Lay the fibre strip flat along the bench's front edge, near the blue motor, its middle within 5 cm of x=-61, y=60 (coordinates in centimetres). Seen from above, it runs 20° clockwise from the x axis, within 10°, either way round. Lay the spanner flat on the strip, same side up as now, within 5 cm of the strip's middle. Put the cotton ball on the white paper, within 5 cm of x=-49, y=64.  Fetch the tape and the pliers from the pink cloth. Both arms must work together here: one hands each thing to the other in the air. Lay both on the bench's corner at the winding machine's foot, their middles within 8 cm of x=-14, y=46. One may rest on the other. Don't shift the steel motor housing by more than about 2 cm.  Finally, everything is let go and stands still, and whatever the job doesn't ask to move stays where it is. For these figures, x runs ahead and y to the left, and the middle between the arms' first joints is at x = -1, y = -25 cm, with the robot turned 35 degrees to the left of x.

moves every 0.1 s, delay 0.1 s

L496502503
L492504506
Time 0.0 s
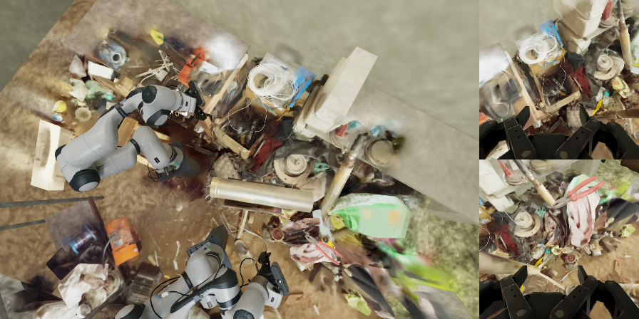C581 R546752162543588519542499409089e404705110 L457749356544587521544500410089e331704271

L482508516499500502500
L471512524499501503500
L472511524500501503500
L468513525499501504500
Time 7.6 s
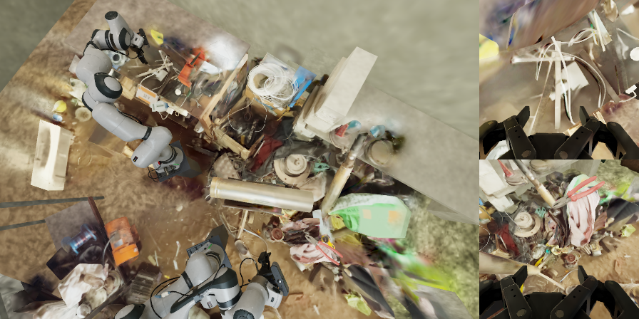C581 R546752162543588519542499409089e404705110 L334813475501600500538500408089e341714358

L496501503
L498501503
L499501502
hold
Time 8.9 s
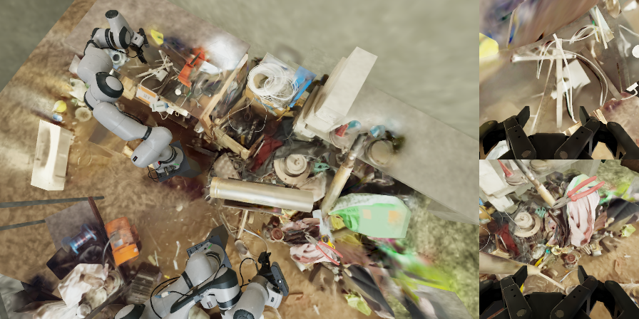C581 R546752162543588519542499409089e404705110 L333814476500600499537499407089e341715360

L497506497500500500460
L491516494500500500460
L487526492500500500460
L483537490501500500466
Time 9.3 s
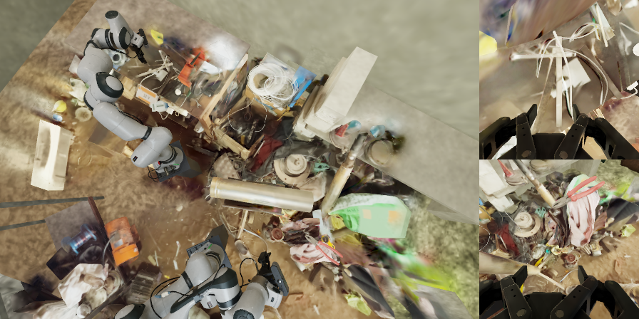C581 R546752162543588519542499409089e404705110 L332815475499600498538499407063e341716360

L481543491502499499476
L484539493503499499485
L485540493503500498494
L487538494503500499500
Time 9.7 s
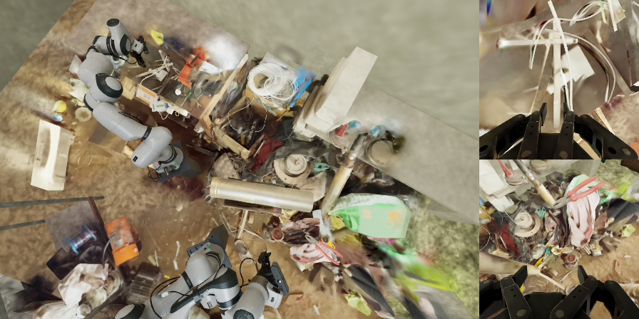C581 R546752162543588519542499409089e404705110 L326826471499600497538498408034e338719360

L491531496503500499500
L494529498503500499500
L497526500503500499500
L498524501503500499500e489514499
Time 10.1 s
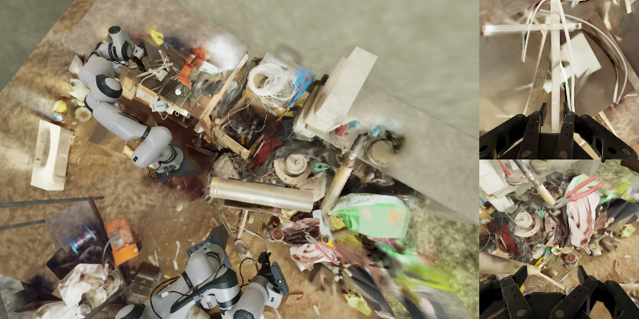C581 R546752162543588519542499409089e404705110 L322836469499600497538498408034e335723360

L499519501503500499500e490511498
L500516502503499498500
L502513504503498498500
L502512505503498498500
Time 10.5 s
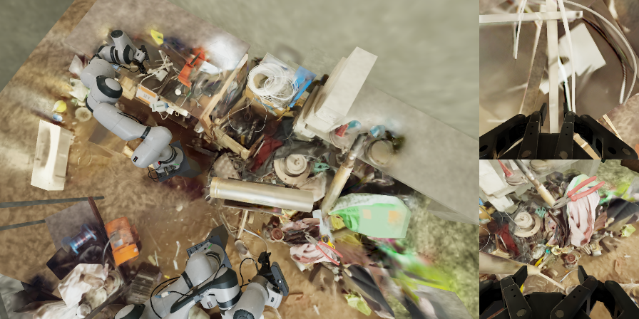C581 R546752162543588519542499409089e404705110 L321842468498600496537497407034e334726361

L502511506504498498500
L502509507504498498500
L501509507504498499500
L501510506503498499500
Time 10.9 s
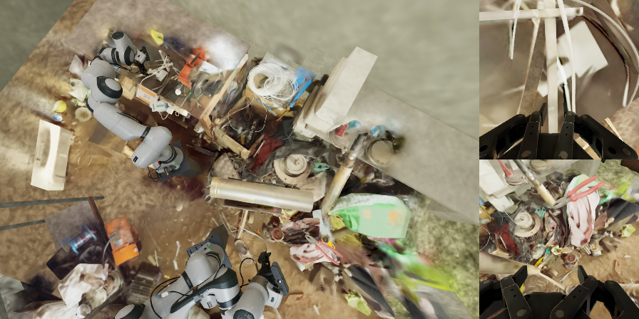C581 R546752162543588519542499409089e404705110 L322844468499600497536497407034e333727361

L501509506503497499500
L500508506503497499500
L500505507503497499500
L500504507503497499500
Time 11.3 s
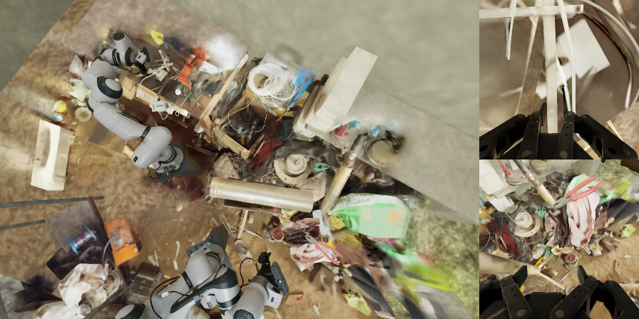C581 R546752162543588519542499409089e404705110 L322846468499600496536497407034e333728361

L500502507503497499500
L500502506503497499500
L501502505503498500500
L501502503
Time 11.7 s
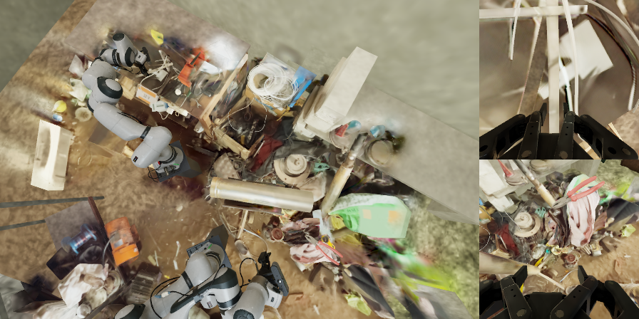C581 R546752162543588519542499409089e404705110 L322847469499600498538499407034e333729362

hold
hold
L500500498
L500500498
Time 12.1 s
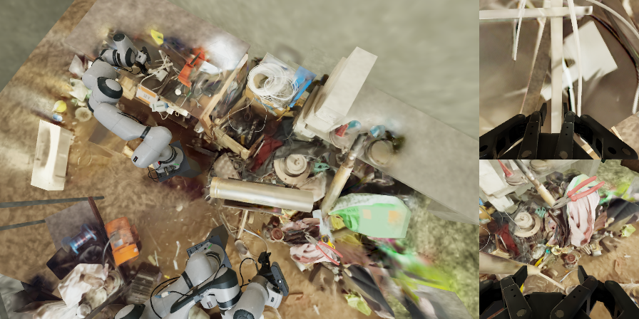C581 R546752162543588519542499409089e404705110 L321847470499600500539500408034e333729361

L501500498
L501500498
L501500498
L501500498
L501500498
L501500498500500499466
L501500498499500499466
L501500498499500500469
L501501498499500500478
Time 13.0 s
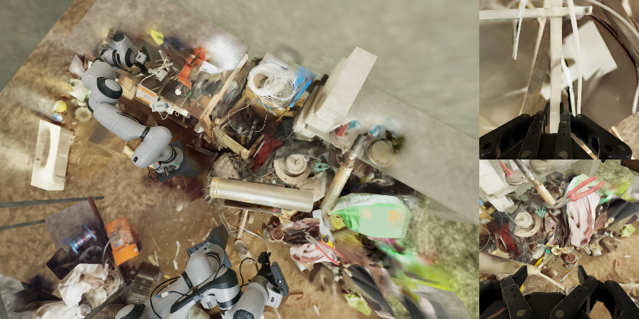C581 R546752162543588519542499409089e404705110 L322847470500600500539500408020e332729361

L501501498499500500481
L501501498499500500481
L501501498499500500481
L501501498
L501501498
L501501498
L501501498
L501501498
L501501498
L501501498
L501501498
L501501498
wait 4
L501500499
L501499499
L498497498
L495495497499500501490
L486494494499500502490
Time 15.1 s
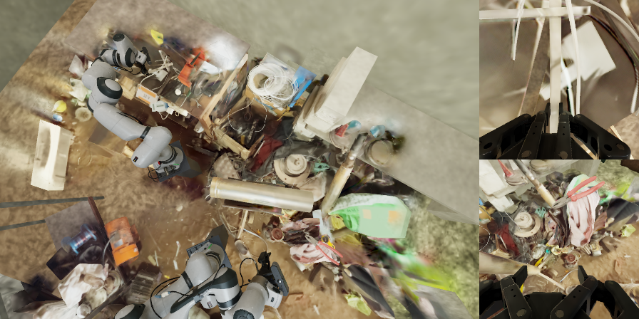C581 R546752162543588519542499409089e404705110 L322847469499600499538499408019e332729361

L478492492
L468491490500500503490
L461490489500500503490
L457489489501501503490
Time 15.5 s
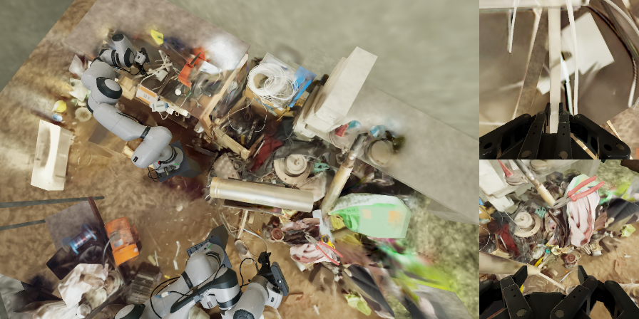C581 R546752162543588519542499409089e404705110 L318847467498600497539498408019e332729361

L456488491501501503490
L461488494502502502490
L500500500500500500490
L500500500
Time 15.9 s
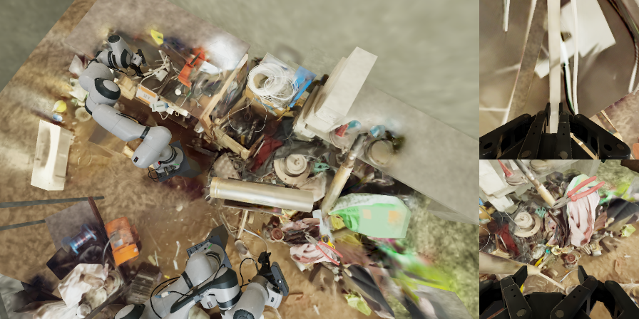C581 R546752162543588519542499409089e404705110 L312847463497600495540497409019e331728359

L505500503
L509501505
L508501505
L508501505
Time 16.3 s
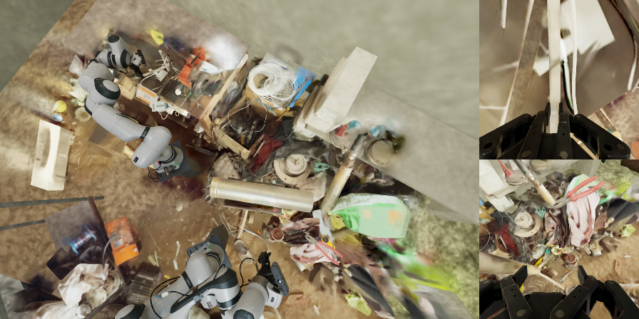C581 R546752162543588519542499409089e404705110 L312847463497600495540496408019e331728359

L507501506
L506501506
L505501506
L504501506
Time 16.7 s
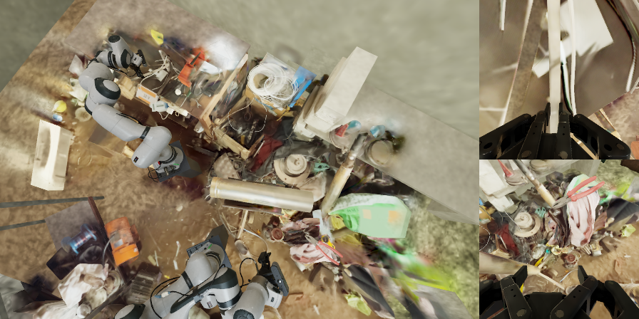C581 R546752162543588519542499409089e404705110 L313847463497600494540496408019e331727359

L504501506
L504501506
L504500506
L503499506502500500490
L503496506502500502490
L503493506502500503490
L500490506502500505490
L496487507502501506490
L488486507503501507490
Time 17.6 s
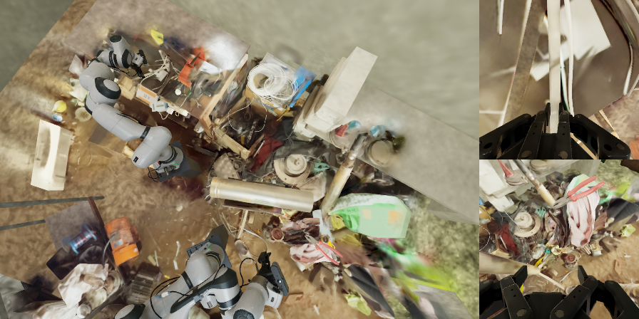C581 R546752162543588519542499409089e404705110 L315846462496600493540496409019e332727359

L482484507503501507490
L476484507503501506490
L473484507503501506490
L474484508503502505490
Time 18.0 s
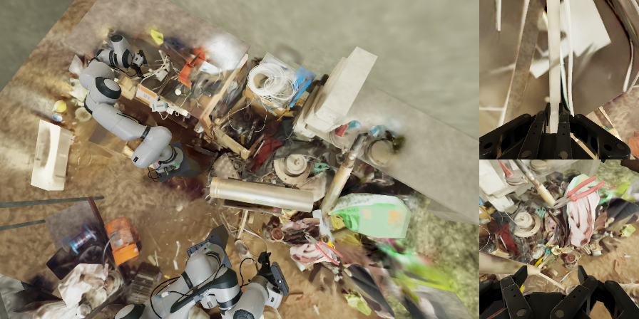C581 R546752162543588519542499409089e404705110 L313846462493600493540496408019e332726359

L476484509503502504490
L477481510504503502490
L477477510504503500490
L473471510505505498490
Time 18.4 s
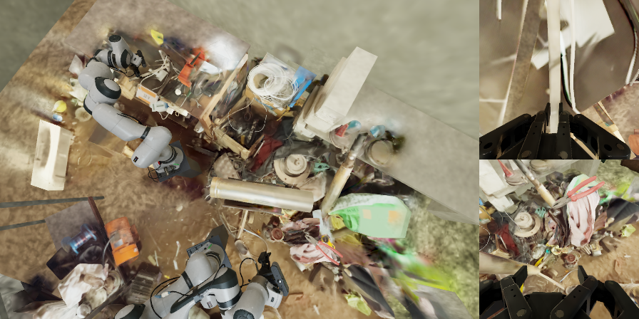C581 R546752162543588519542499409089e404705110 L309845461491599493540497408019e332725358

L472465509506505495490
L474463509506508493490
L476464509506511492490
L480470510505517494490
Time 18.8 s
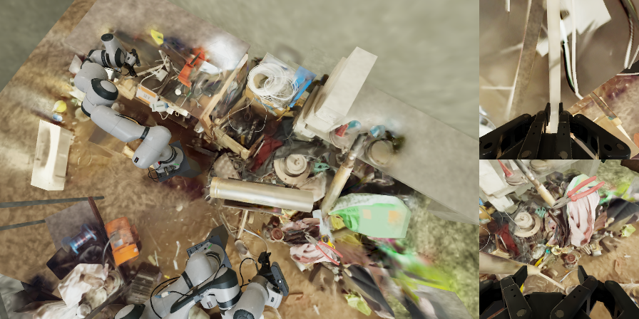C581 R546752162543588519542499409089e404705110 L303840460494600495536498407019e330724356

L484476511504521496490
L487482512504524497490
L489485513504526498490
L488488514504528498490
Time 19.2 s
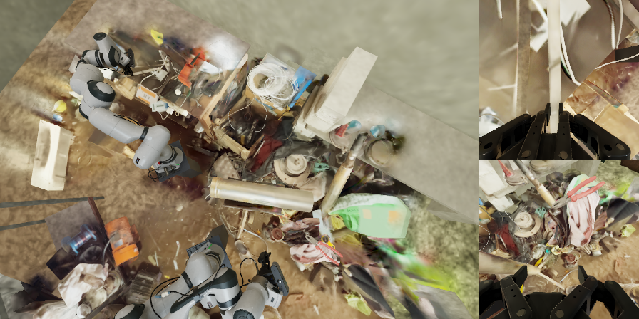C581 R546752162543588519542499409089e404705110 L299836460497600497517497402019e328724353

L486489514504528499490e487514494
L484491514504528499490
L482491515504528499490
L481492515505528499490
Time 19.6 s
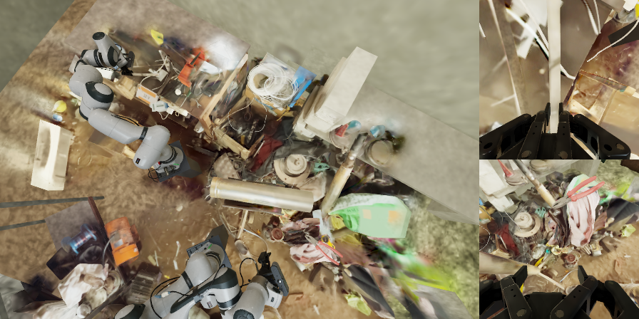C581 R546752162543588519542499409089e404705110 L299835460497600497490496401019e326725352

L480492515505529500490
L481491515505528500490
L481491514505528500490
L482495514504525500490
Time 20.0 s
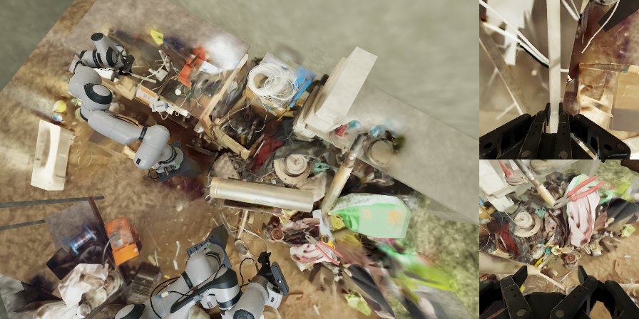C581 R546752162543588519542499409089e404705110 L297836460498600498463497407019e324727351

L482500514504521501490
L484499514504514501490
L485501514505509500490
L486500515505506500490
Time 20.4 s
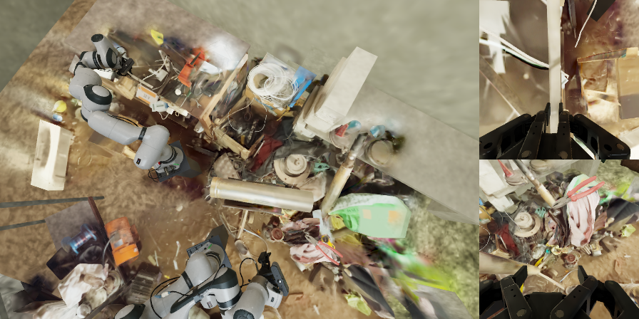C581 R546752162543588519542499409089e404705110 L296839460498600498446497416019e323730351

L486499516505504500490
L486499516506503501490
L486497516506503501490
L486497517506503501490
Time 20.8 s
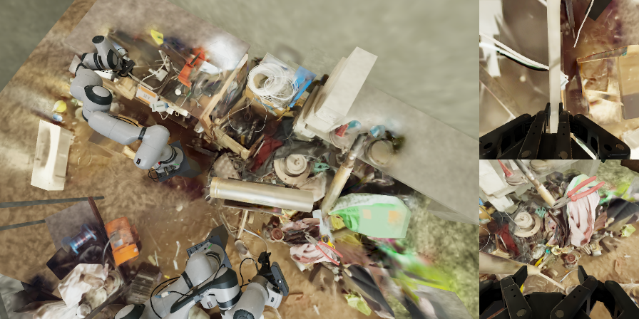C581 R546752162543588519542499409089e404705110 L296841459498600497444497417019e322731351

L485498517506502501490
L485496518506502501490
L485494518506502501490
L485492518506502501490
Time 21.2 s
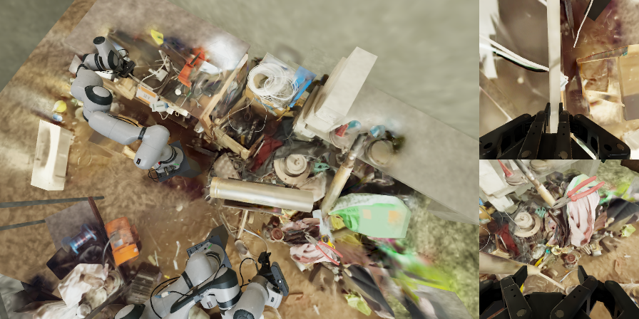C581 R546752162543588519542499409089e404705110 L296843459499600497444497417019e322732352

L485491518506502502490
L485490518506501502490
L486490518506501502490
L488492516506501501490
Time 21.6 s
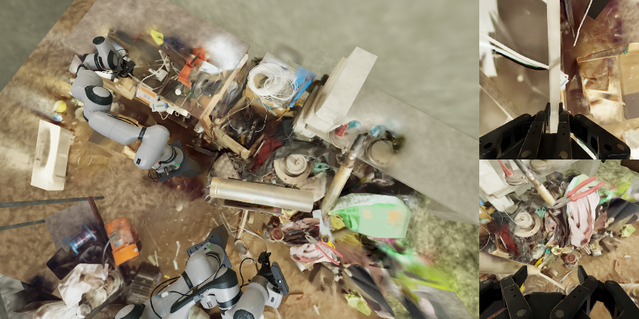C581 R546752162543588519542499409089e404705110 L295842460498600498443497418019e322733352

L493495511504501500490
L497499506
L499501502
hold
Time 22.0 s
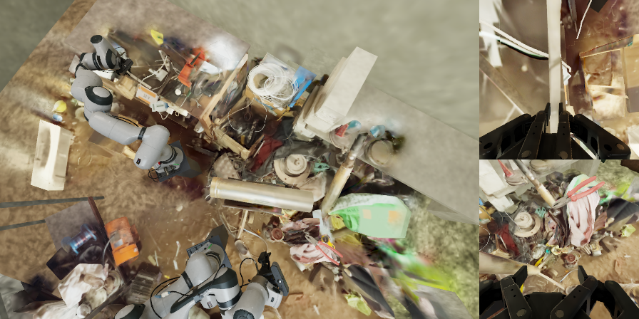C581 R546752162543588519542499409089e404705110 L292841464497600502443500418019e322734352

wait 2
L501499499
L501499499
L501499498
L501499498
L501499498
L501499498
L500500498
L499501497
L498505496
L496508494500500502490
L495510494
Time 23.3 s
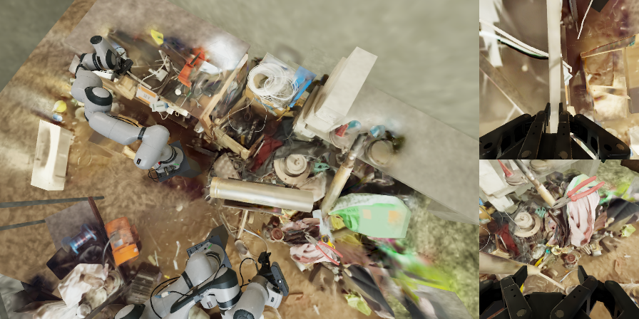C581 R546752162543588519542499409089e404705110 L292841464497600502442500418019e321735352

L495511495
L495512496
L496512497
L497512498
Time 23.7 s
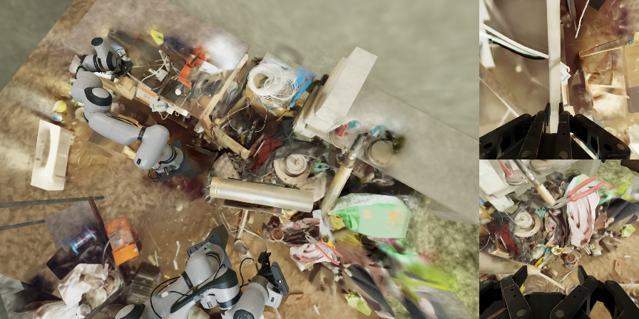C581 R546752162543588519542499409089e404705110 L291844462496600502442500419019e321735351

L498510499
L498508500
L498506500
L498504500
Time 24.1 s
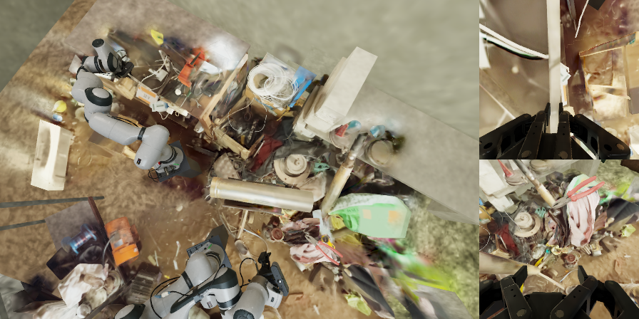C581 R546752162543588519542499409089e404705110 L291845462497600502442500419019e320736351

L497504500
L497504500
L498503500
L499503500
L500502500
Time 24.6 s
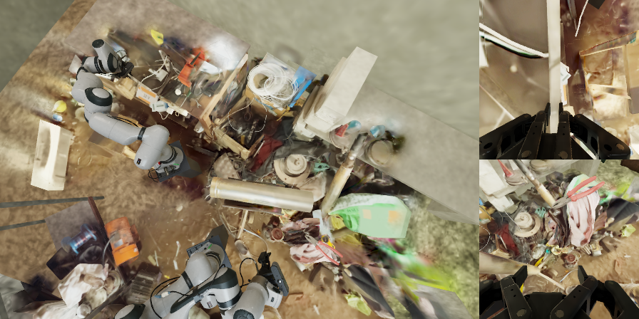C581 R546752162543588519542499409089e404705110 L290846462496600503442500419019e320736351

L500502500
L500502500
hold
hold
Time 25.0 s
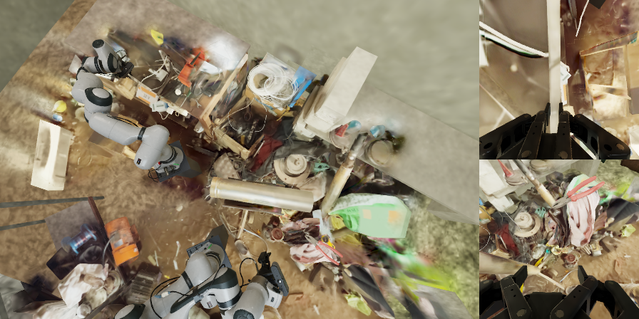C581 R546752162543588519542499409089e404705110 L290846462496600503442500418019e320736351

hold
hold
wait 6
L500500500500500500518
L500500500500500500517
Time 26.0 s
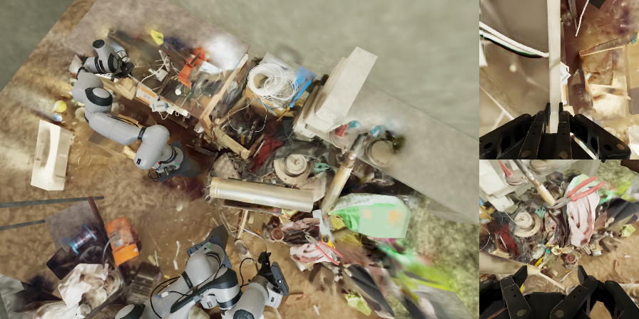C581 R546752162543588519542499409089e404705110 L290846462496600503442500418019e320736351

L500500500500500500517
L501499501500500500510
L502499501
L502498501
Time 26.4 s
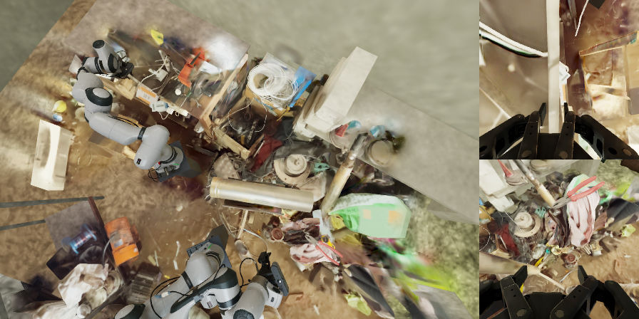C581 R546752162543588519542499409089e404705110 L290847462496600503443500418036e320736351

L502498501
L502498501
L502498501
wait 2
L499498500
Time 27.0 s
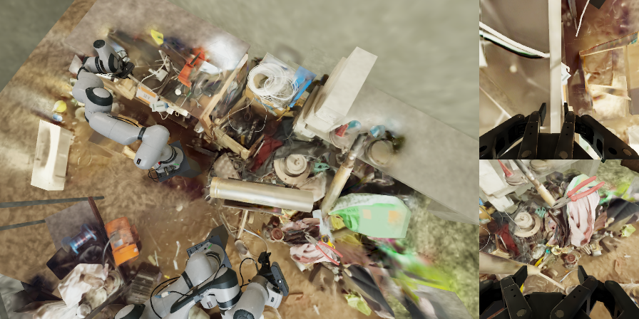C581 R546752162543588519542499409089e404705110 L291847462496600503443500418036e321736351

L499497500
L499495500
L499485499
L499476499
L507466496500501501500
L514459491500502502500
L528463484501504503500
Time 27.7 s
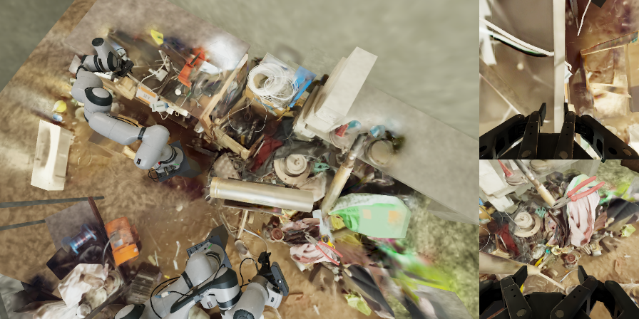C581 R546752162543588519542499409089e404705110 L291842464495600505442501418036e321734351

L539470477501505505500
L541478474502506505500
L543485472503506506500
L544489471504506506500
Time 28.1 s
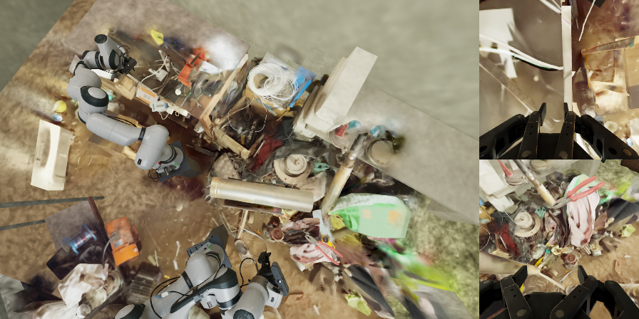C581 R546752162543588519542499409089e404705110 L302834463493599507439501421036e322725347

L545491471504507507500
L534493474503505505500e505470478
L535492474503505506500e507470479
L536491475504505506500
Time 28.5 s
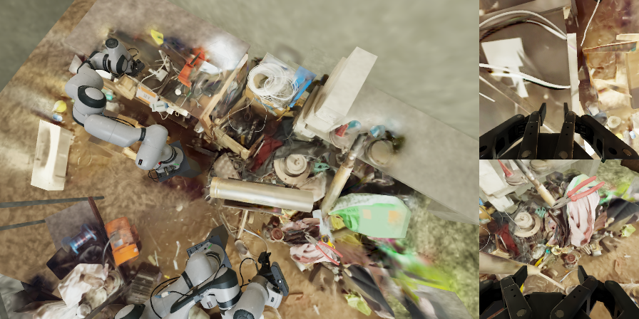C581 R546752162543588519542499409089e404705110 L314832459488599511434500425036e324717343

L541491475505506506500
L532493477504505505500
L533493475504505505500
L533492473505506505500
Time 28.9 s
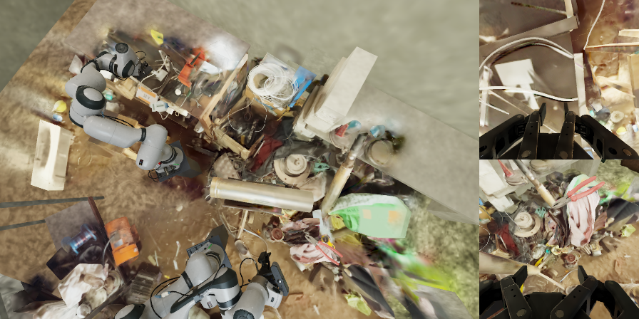C581 R546752162543588519542499409089e404705110 L327831455484597516430501429036e327710340

L538492470506506506500
L529493473504505505500
L529495470505505505500
L529495468506505506500
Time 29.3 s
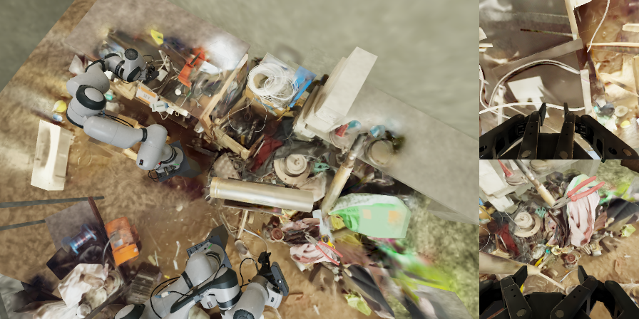C581 R546752162543588519542499409089e404705110 L337830451482596522426501432036e330705338

L533496464507506506500
L526497468505505505500e518475484
L526496466505505505500e520475484
L527496465506505505500
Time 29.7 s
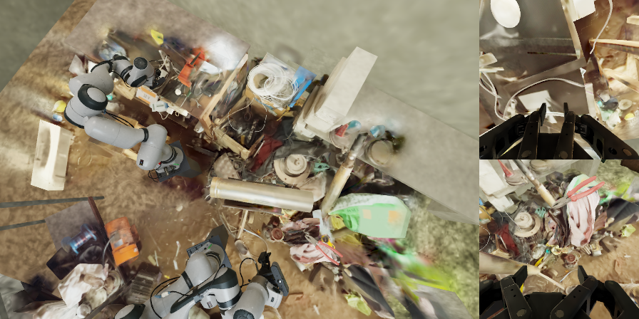C581 R546752162543588519542499409089e404705110 L348830445478593530422502437036e336699336

L532497462507506504500
L525498467505505504500
L526498466506505504500
L527497466506506505500
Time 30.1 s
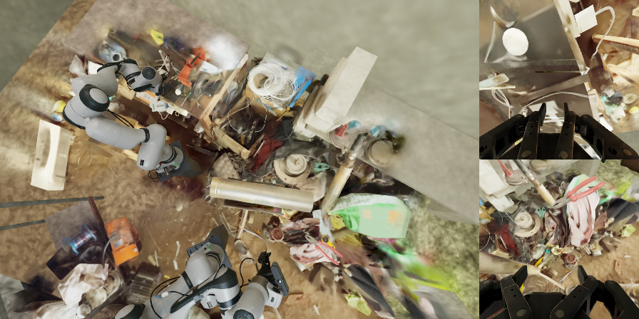C581 R546752162543588519542499409089e404705110 L357830438477590537418503442036e340694334

L532498463507506505500
L525498467505505504500
L526498466505505504500
L526498466506505505500
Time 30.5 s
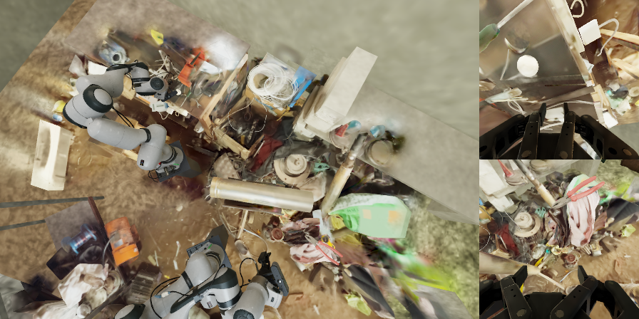C581 R546752162543588519542499409089e404705110 L367830432476586544415504447036e345691333

L530500463507506505500e522484487
L522501467505504505500e518487489
L522502467505504506500
L523502467505504506500
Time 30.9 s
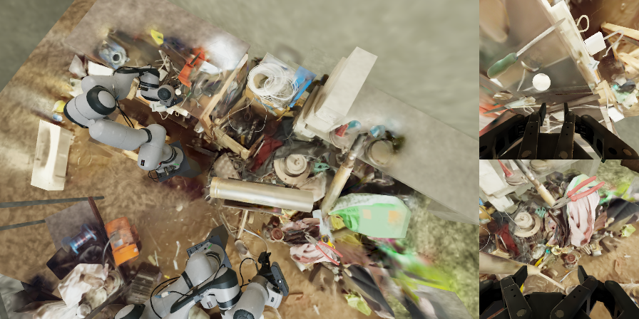C581 R546752162543588519542499409089e404705110 L378829425477582553412505454036e351687331

L527502464507505506500
L520502469505504506500
L520503468505504506500
L521503467506505507500
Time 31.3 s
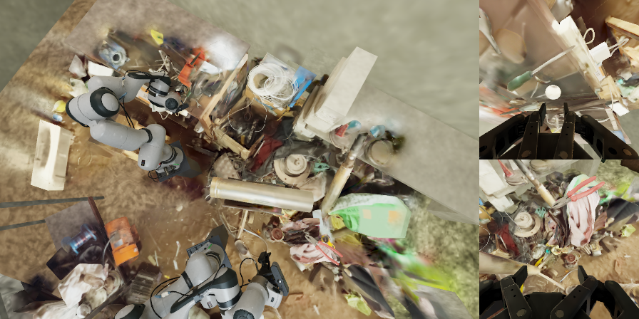C581 R546752162543588519542499409089e404705110 L387829418477578559409505458036e355685330

L527504465507506507500
L521504470505504506500
L523505470505504506500
L526504471506505506500
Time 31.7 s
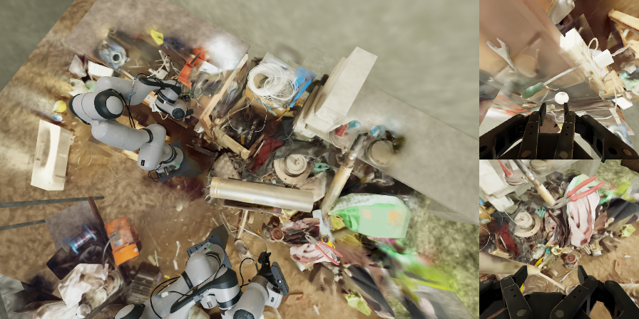C581 R546752162543588519542499409089e404705110 L396829411477573565407504463036e361683330

L529504469506505506500
L534505469505505505500
L535506471503503505500
L525506477501501504500e526500513
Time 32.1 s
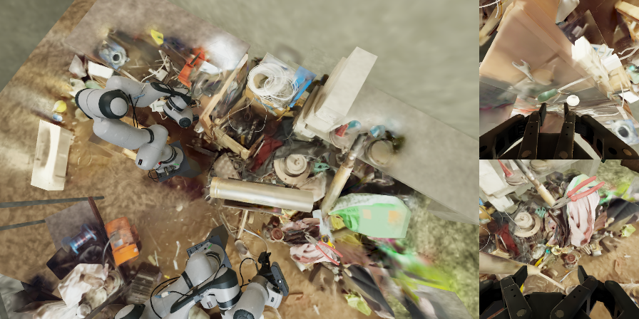C581 R546752162543588519542499409089e404705110 L407829405480568571405503470036e366683333

L521508482499499503500e520503515
L515509486497497503500
L512509490496496503500
L508508492496496502500
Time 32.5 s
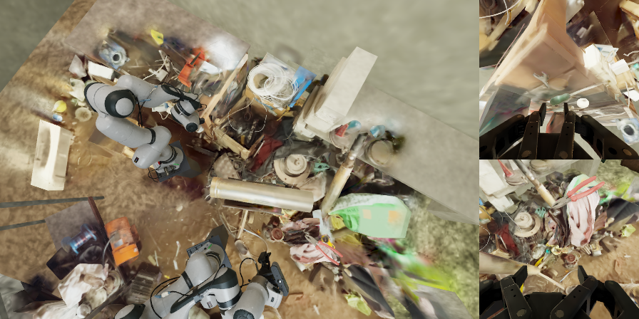C581 R546752162543588519542499409089e404705110 L417830401480566572404503472036e372683337

L507508492495497502500
L504509492495497502500
L503510492495497502500
L503510492495498502500
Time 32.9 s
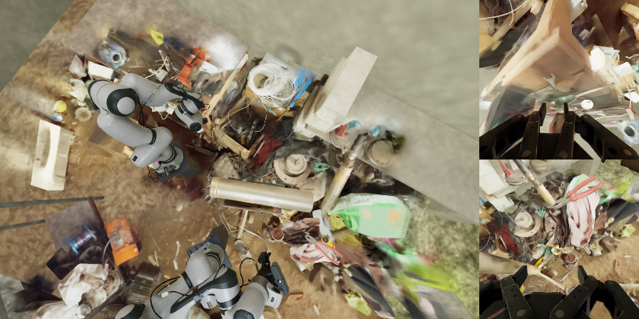C581 R546752162543588519542499409089e404705110 L421830401480567572405503470036e374684340

L503510491494498503500
L500509491495498503500e499506510
L500509492495498504500e500505510
L500508492495498504500
